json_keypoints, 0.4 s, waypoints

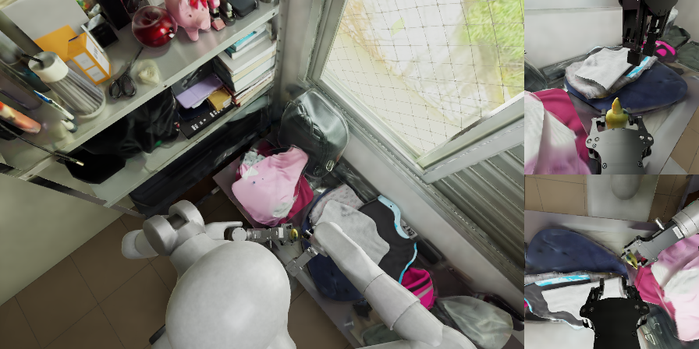R 297 -54 192, 0 1 -100, -13 99 1, 37. L 287 9 78, 76 -56 -33, -59 -80 -1, 45. Camera 119 25 1201, 20 24 -95, 76 -65 0
{"right": {"points": [296.7, -54.7, 311.9, 301.0, -82.0, 191.8, 293.4, -25.6, 192.1]}, "left": {"points": [195.4, 75.6, 118.4, 267.3, -17.5, 78.1, 305.9, 34.7, 78.6]}}

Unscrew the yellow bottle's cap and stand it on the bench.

{"right": {"points": [283.5, -1.2, 271.5, 287.2, -28.8, 151.5, 281.2, 27.1, 151.6]}, "left": {"points": [195.2, 74.7, 116.8, 280.0, -0.5, 76.1, 291.9, 15.5, 76.2]}}
